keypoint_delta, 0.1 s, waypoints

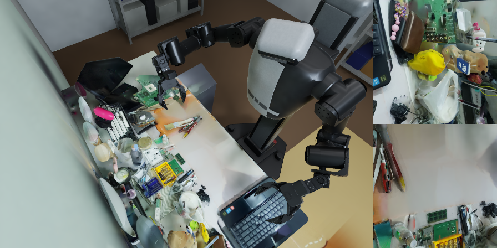R -59 905 663, 29 82 -49, -87 0 -50, 92. L 285 891 152, -77 58 -26, -32 0 95, 92. Camera 1085, 0 85 53, 100 0 0

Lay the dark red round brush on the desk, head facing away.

R496502483501508537523508507
